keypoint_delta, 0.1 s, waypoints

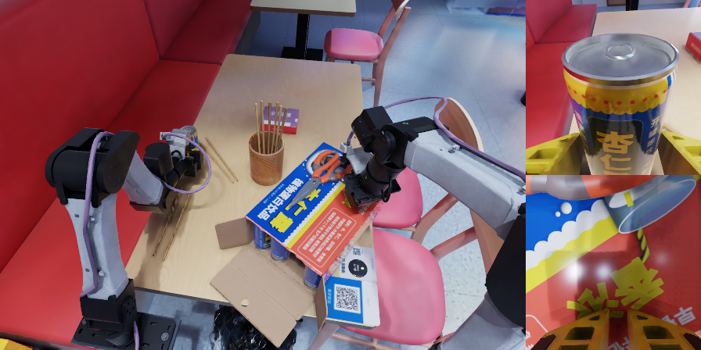R 216 573 414, -6 98 20, 95 0 30, 12. L -223 648 653, 18 25 95, 98 1 -19, 50. Camera 725, 0 76 65, 100 0 0

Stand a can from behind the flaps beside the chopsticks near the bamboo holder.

R497516504505501495497501492 L499513506491486503518486500
